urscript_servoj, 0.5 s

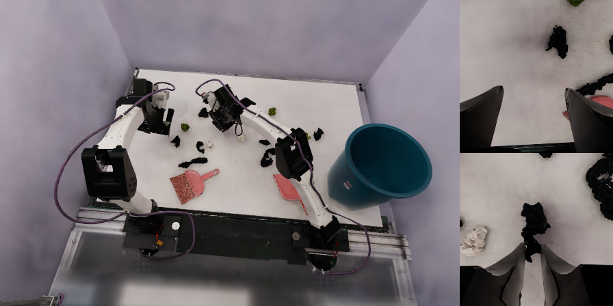R joints 43 141 125 -40 -5 -8, 426 95 50, 35 43 -83, 78 -62 1, 15. L joints 4 90 71 -48 4 10, 332 330 124, 39 -3 -92, -11 -99 -1, 72. Camera -161 19 947, 46 3 -89, 8 -100 1
servoj([0.7487, 2.4691, 2.1789, -0.6996, -0.0830, -0.1355]) # right
rq_move(209) # right
servoj([0.0704, 1.5692, 1.2388, -0.8435, 0.0769, 0.1781]) # left
rq_move(36) # left

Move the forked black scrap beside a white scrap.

servoj([0.7541, 2.4981, 2.1547, -0.6694, -0.0938, -0.1547]) # right
rq_move(218) # right
servoj([0.0628, 1.5851, 1.2321, -0.8366, 0.0499, 0.1680]) # left
rq_move(35) # left
